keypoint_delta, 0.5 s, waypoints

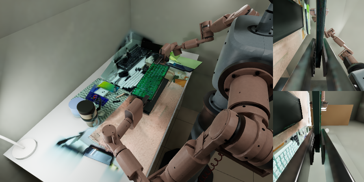R 144 687 1002, -52 1 -85, -1 -100 -1, 8. L 59 686 661, 53 0 85, 0 -100 0, 8. Camera 822, 0 69 72, 100 0 0

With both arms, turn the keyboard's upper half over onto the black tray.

R500494500497489500506499496 L501503499503510498495500502
